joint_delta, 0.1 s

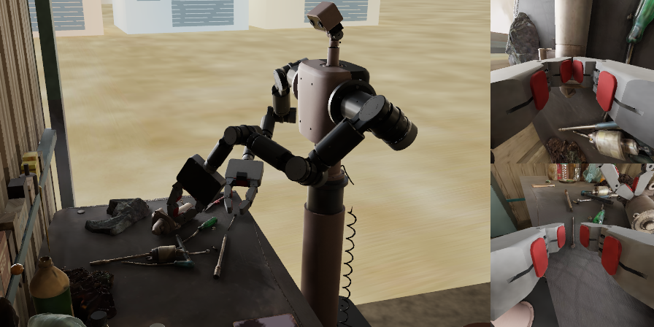R joints -109 52 -149 111 -29 -2 -151, 341 -48 30, 40 83 -38, 90 -43 0, 32. L joints -130 -105 148 -70 -16 70 69, 576 16 54, 42 -40 -82, -59 56 -58, 11. Torso joints 90. Base. Camera 752 1659 856, -24 -91 -34, -97 26 0

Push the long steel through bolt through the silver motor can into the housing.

R497502502494500503499497 L500500500500500500500499 B500500500
